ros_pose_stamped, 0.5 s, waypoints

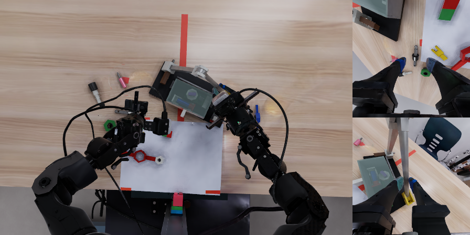R 387 -89 103, 75 44 -48, 61 -74 27, 12. L 300 132 61, 27 -2 -96, -96 6 -27, 48. Camera 222 20 1209, 7 0 -100, 4 -100 0
right_pose: {position: {x: 0.3872, y: -0.0887, z: 0.1028}, orientation: {x: -0.785, y: -0.355, z: -0.505, w: 0.055}}
right_gripper: {position: 0.0124}
left_pose: {position: {x: 0.3005, y: 0.1323, z: 0.0607}, orientation: {x: -0.680, y: 0.721, z: -0.099, w: 0.092}}
left_gripper: {position: 0.0482}

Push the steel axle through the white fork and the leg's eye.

right_pose: {position: {x: 0.3871, y: -0.0886, z: 0.1028}, orientation: {x: -0.785, y: -0.355, z: -0.505, w: 0.055}}
right_gripper: {position: 0.0000}
left_pose: {position: {x: 0.3091, y: 0.1372, z: 0.0231}, orientation: {x: -0.683, y: 0.718, z: -0.108, w: 0.078}}
left_gripper: {position: 0.0196}
